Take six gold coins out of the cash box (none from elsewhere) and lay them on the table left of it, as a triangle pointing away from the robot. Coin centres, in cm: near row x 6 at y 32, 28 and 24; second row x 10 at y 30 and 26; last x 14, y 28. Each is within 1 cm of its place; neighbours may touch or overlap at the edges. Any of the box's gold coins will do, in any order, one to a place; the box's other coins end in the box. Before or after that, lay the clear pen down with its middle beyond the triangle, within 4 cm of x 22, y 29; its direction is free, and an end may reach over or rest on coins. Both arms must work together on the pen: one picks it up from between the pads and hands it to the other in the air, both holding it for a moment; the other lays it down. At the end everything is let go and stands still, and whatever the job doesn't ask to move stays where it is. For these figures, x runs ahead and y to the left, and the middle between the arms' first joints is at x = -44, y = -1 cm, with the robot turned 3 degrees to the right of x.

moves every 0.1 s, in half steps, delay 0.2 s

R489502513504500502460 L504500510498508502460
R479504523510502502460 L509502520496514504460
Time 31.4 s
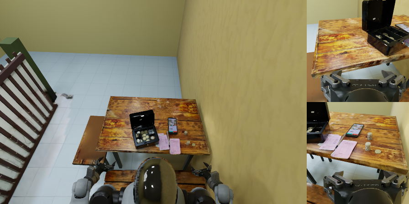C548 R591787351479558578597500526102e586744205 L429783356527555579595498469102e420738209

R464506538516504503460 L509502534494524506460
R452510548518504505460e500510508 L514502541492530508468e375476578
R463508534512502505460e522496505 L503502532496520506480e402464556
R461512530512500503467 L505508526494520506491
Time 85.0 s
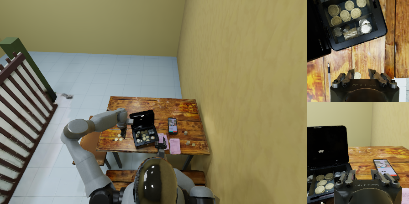C548 R525780405505529596600499495039e598776284 L452787405500600500496500400037e406667345

L569490511502490500500e563474525
L563494517502490502500
L561498515500488502500
L569500515500488500500e567490523
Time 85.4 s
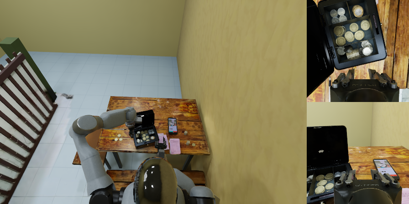C548 R525780405505529596600499495039e598776284 L468785406500600500504500400037e417663350

L571498519502490500500e585472520
L561498521502490502500
L559502521502490502500
L559508521502488502500
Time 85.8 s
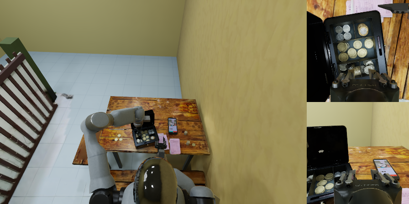C548 R525780405505529596600499495039e598776284 L483785408500600499512499401037e431661355

L553510518502490502500
L529506515502494502500
L508518510
L502530506
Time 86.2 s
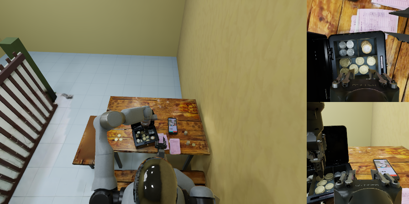C548 R525780405505529596600499495039e598776284 L495786411500600500519500402037e446660357

L504534500e528510505
L504526500e530502503
L498516504
L500514504
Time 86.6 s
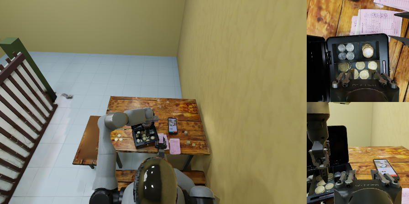C548 R525780405505529596600499495039e598776284 L497792412500600500520500402037e451662358

L504514500
L502512500
L502512500
L502512500e516502501
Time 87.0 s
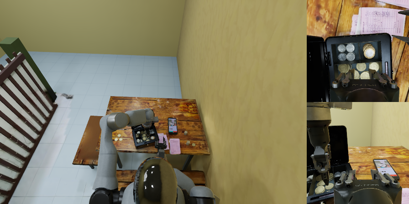C548 R525780405505529596600499495039e598776284 L497795412499600500520500402037e453663359

L502508500e516500499
hold
L500498504
hold
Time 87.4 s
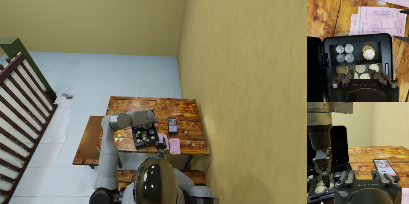C548 R525780405505529596600499495039e598776284 L497797412500600500520500402037e455664359

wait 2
L500504500
L500510500
L500514500
L500510500
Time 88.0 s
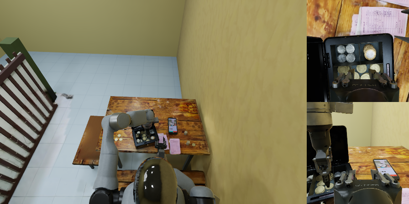C548 R525780405505529596600499495039e598776284 L497798413500600501520501402037e455664359

L500508500
L500510500
L500508498
L500504498
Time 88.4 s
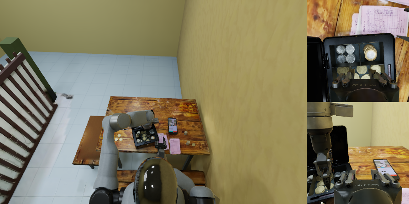C548 R525780405505529596600499495039e598776284 L497800413500600501520501402037e455665360

L500502500
hold
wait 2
L500502500498500500464
L500500500498500500464
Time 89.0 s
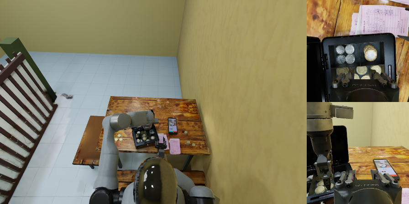C548 R525780405505529596600499495039e598776284 L497800413500600500520501402036e455666360

L498500500500500500473
L498500500500500500473
L498500500500500500473
hold
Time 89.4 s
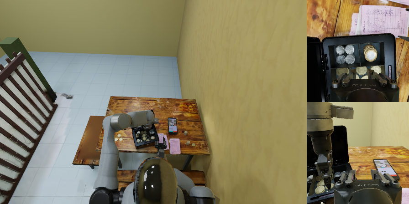C548 R525780405505529596600499495039e598776284 L497801413500600500520500402029e455666360

L498478498
L496454498
L482424499
L468410495
L446442492500504500490
L431482489
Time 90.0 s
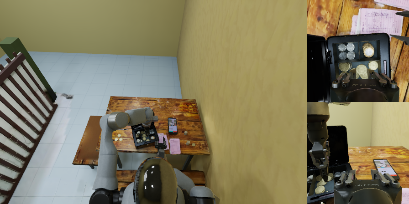C548 R525780405505529596600499495039e598776284 L495790412500600500520500402029e453659357

L423502481498504502490
L455498488
L455496488500504500490
L441498487
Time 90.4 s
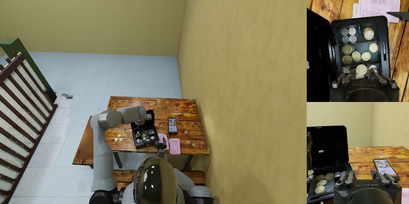C548 R525780405505529596600499495039e598776284 L483785411500600500518500402029e444653353

L423498487500504502490
L456498490
L455500488
L441502487500504500490
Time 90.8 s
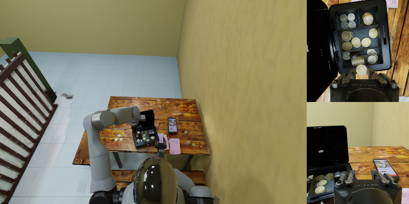C548 R525780405505529596600499495039e598776284 L471784409499600500514500401029e437650351

L423504485500504500490
L456500490
L456506490498504500490e486494491
L445510486e477496489
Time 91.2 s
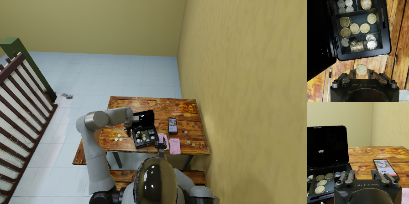C548 R525780405505529596600499495039e598776284 L460785407500600501512501401029e431649348

L425514483500504502490
L456508490
L459514488
L447520486500504500490
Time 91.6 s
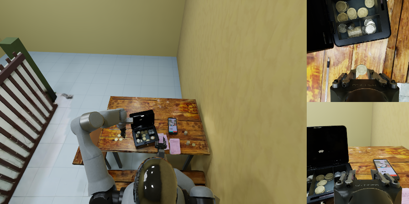C548 R525780405505529596600499495039e598776284 L448787405500600500509500400029e426648346

L429526481498504500490
L460516490
L460520490500502500490
L449528488502506500490
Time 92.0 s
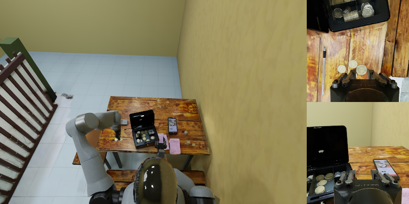C548 R525780405505529596600499495039e598776284 L438791402500600500507500400029e420650344

L437534481
L461522484e470518493
L480524493498502500490e478522501
L492532496
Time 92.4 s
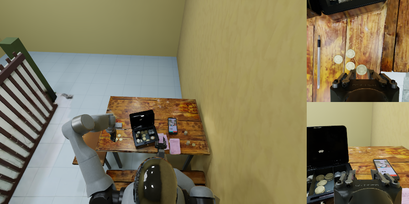C548 R525780405505529596600499495039e598776284 L428796400500600501504501400029e416652343

L492532498
L492524500
L494518500
L496514500
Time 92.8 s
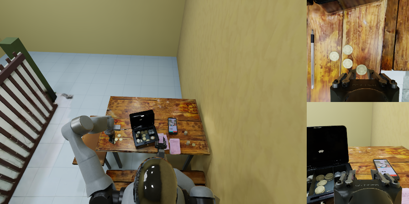C548 R525780405505529596600499495039e598776284 L425802399500600499503499400029e413656345

L496512500
L496512500
L496512500
L496512500
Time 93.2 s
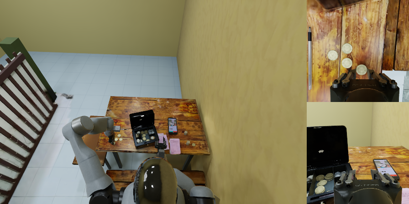C548 R525780405505529596600499495039e598776284 L424805399500600500503500400029e413658345

L498508500
hold
hold
hold
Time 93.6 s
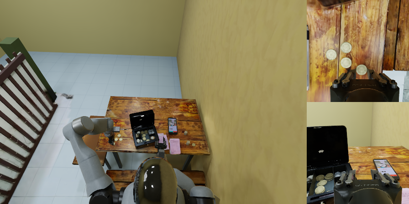C548 R525780405505529596600499495039e598776284 L423807399500600499503499400029e413660346

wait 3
L500500502500502500514
L500500500500502500511
L502478500500500500508
L504454500
L530434507502496500500
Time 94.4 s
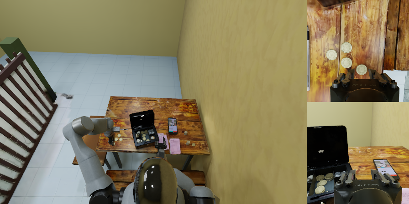C548 R525780405505529596600499495039e598776284 L424807399500600500502500400038e413659346

L558428507500494500500
L576442509500496500500
L571460511500496500500
L564472505498496500500e516492505
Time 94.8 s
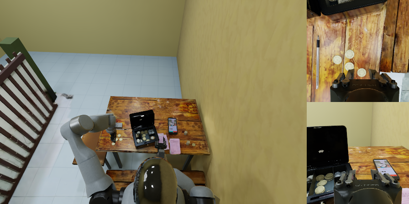C548 R525780405505529596600499495039e598776284 L432794400500600500505500400038e415652343

L540480506e506498502
L544484508500496500500
L554484506500494500500
L572478509500496500500
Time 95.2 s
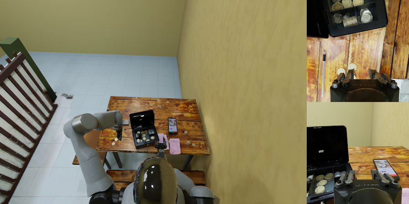C548 R525780405505529596600499495039e598776284 L443789402500600500508500400038e419650344

L542486506
L544492508500498500500
L556494508500494500500e547492514
L574490509500496500500e559490515
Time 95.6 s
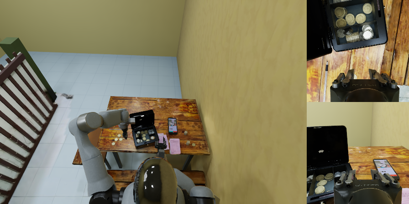C548 R525780405505529596600499495039e598776284 L454786404500600500511500401038e425649346

L538494506
L540498508500496500500
L558502507500494500500
L577500511500496500500
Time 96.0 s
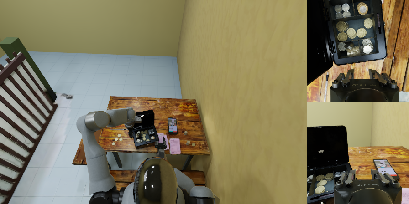C548 R525780405505529596600499495039e598776284 L465784405500600500514500401038e433648348

L544500508e540500508
L542502508502496500500e540500508
L552504510502494500500
L562506507500496500500
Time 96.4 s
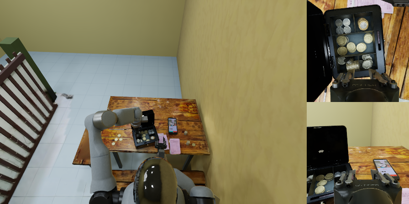C548 R525780405505529596600499495039e598776284 L477785406500600500517500401038e441650351

L542504508
L522516507
L512528503
L510532498
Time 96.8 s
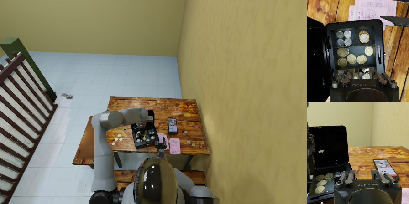C548 R525780405505529596600499495039e598776284 L487786408500600501519501402038e447652353

L510524500
L508518502500498500500
L506514500
L506512500
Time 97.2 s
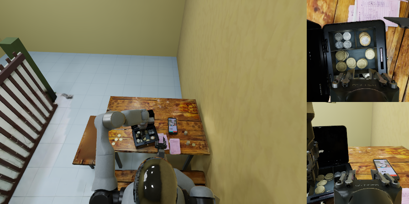C548 R525780405505529596600499495039e598776284 L489792408500600500519500402038e449656355

L506512500
L506512500
L504512500
L504508500
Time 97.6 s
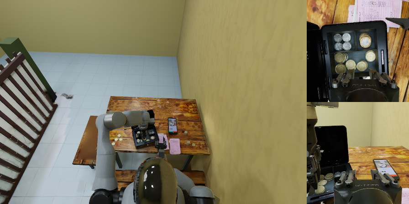C548 R525780405505529596600499495039e598776284 L490795408500600500519501402038e450658356

L502504500e512500499
Le512496499
hold
L498496502
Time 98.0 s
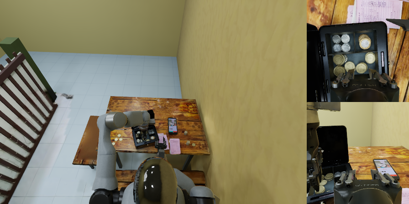C548 R525780405505529596600499495039e598776284 L491796408500600500519500402038e451659357

hold
hold
hold
hold
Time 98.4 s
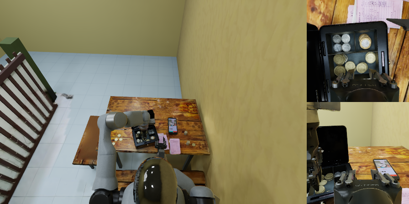C548 R525780405505529596600499495039e598776284 L491796408500600500519500402038e452659357

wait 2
L500506500
L500512500
L500514498
L500512498
L500510500
L500512500
L500508500
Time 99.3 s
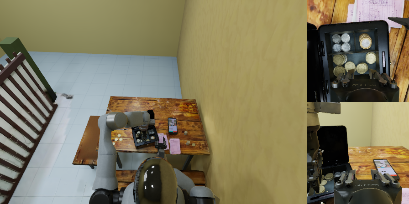C548 R525780405505529596600499495039e598776284 L491798408500600500520500402038e452659357

L500506500
hold
hold
hold
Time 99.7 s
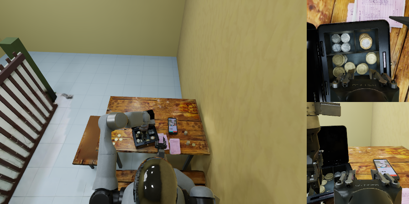C548 R525780405505529596600499495039e598776284 L491799408500600500520500402038e452660358

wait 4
L500500500500500500462
L500500500500500500462
L500500500500500500472
L500500500500500500472
L500500500500500500472
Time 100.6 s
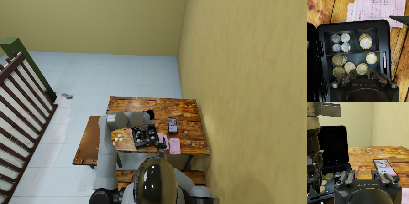C548 R525780405505529596600499495039e598776284 L491799408500600500520500402029e452660357

hold
L500478500
L500456500
L484430501
L466418498
L444448496500502500490
L432482493500506500490
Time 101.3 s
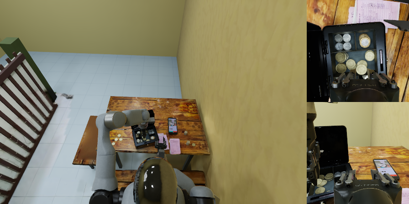C548 R525780405505529596600499495039e598776284 L489789408500600500519500402029e450654355

L425500487498506502490
L430496491498506500490
L430496491498506500490
L428498491
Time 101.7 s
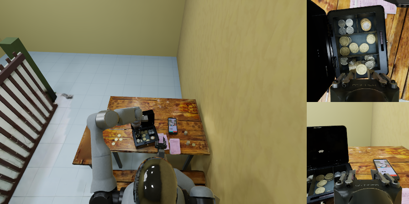C548 R525780405505529596600499495039e598776284 L475785408500600500516500401029e442649350

L431504489500504500490
L431508489500506500490
L431508487500506500490
L435516487500506500490e451508488
